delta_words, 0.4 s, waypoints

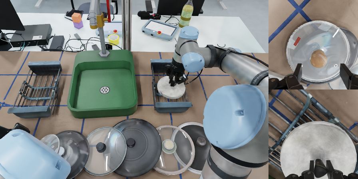R 228 720 614, -2 100 -2, 67 0 -75, 23. L -432 743 268, 47 88 4, 58 -34 74, 65. Camera 869, 2 79 62, 100 -3 0

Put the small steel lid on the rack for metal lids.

R down 21 near 1 tipaway 0 close 23 L right 0 tipaway 0 open 1
